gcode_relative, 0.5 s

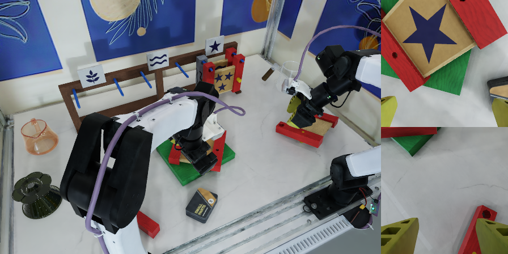R 226 -271 140, 33 44 -83, 77 -63 -3, 55. L 236 59 108, 24 -11 -96, -93 -30 -20, 92. Camera -200 257 693, 65 -29 -70, -41 -91 0

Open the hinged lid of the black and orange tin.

T1 G91 G1 X0.0 Y0.0 Z0.0 A0.0 B0.0 C0.0 S54.9
T2 G91 G1 X-36.7 Y-3.5 Z-13.1 A11.4 B1.7 C-16.9 S92.8
